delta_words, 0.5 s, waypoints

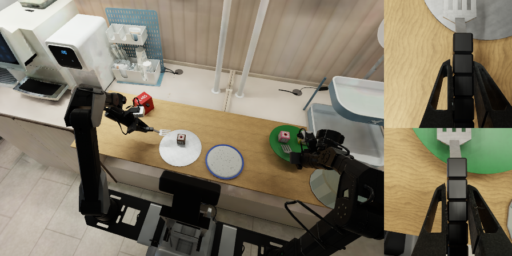R 420 738 371, 1 88 47, 100 1 -6, 16. L -216 772 543, 68 73 1, 1 0 -100, 16. Camera 904, 0 82 58, 100 0 0

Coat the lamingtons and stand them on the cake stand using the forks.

R left 4 up 38 near 12 tipaway 5 ccw 1 tipright 1 close 16 L right 11 down 9 cw 3 tipleft 6 close 16
